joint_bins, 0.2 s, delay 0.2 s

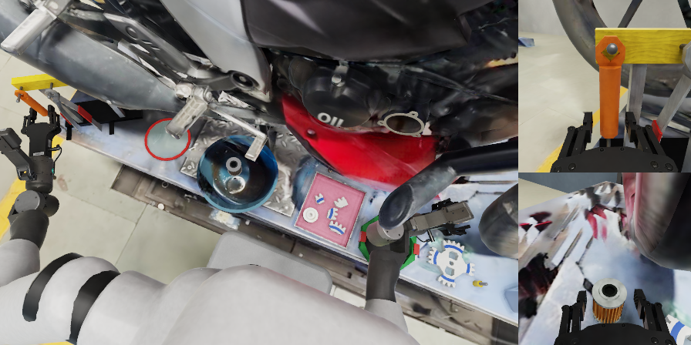R joints 1 6 -12 -75 20 -5 -63, 451 -407 50, 53 -79 -29, -82 -57 7, 58. L joints 37 43 -19 -60 -67 -41 -15, 270 739 142, 86 52 2, 52 -86 0, 39. Camera 106 39 904, 28 12 -95, 38 -92 0

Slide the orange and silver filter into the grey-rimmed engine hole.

134 125 129 133 128 134 122 203 128 128 128 128 128 128 128 142
